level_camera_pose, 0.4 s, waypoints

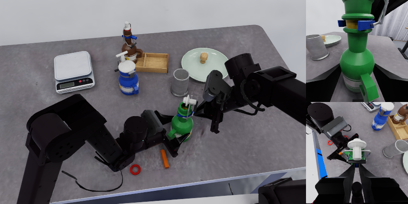R 129 570 393, -60 78 19, 28 -2 96, 10. L 87 664 403, 86 20 47, 48 0 -88, 70. Camera 717, 0 80 60, 100 0 0
R532642348440578519528498596010 L522666351586520547548500412070

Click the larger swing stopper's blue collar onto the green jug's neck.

R532642348439577518528500596000 L522666350586522547548500412035
